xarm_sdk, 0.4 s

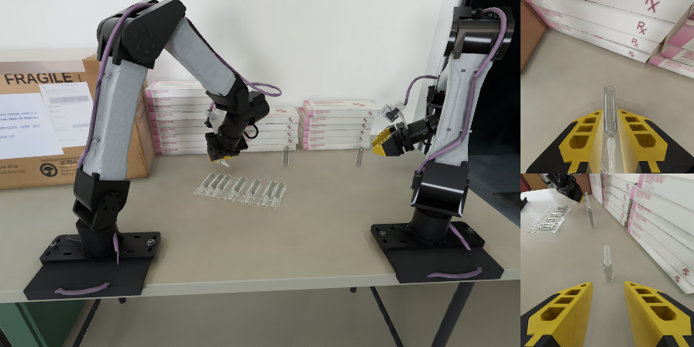R 328 -334 69, 29 82 -50, 94 -34 0, 40. L 346 115 38, 52 32 -79, 47 -88 -5, 17. Camera -454 42 411, 88 -5 -47, -5 -100 0
right.set_servo_cartesian([328.1, -333.9, 69.2, -179.8, -60.1, 70.0])
right.set_gripper_position(361)
left.set_servo_cartesian([345.6, 115.2, 38.2, -176.6, -37.3, 25.9])
left.set_gripper_position(155)

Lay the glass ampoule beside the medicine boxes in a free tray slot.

right.set_servo_cartesian([328.1, -333.6, 69.5, -179.8, -60.2, 70.0])
right.set_gripper_position(364)
left.set_servo_cartesian([282.2, 96.9, 58.5, -179.5, -33.6, 6.2])
left.set_gripper_position(23)
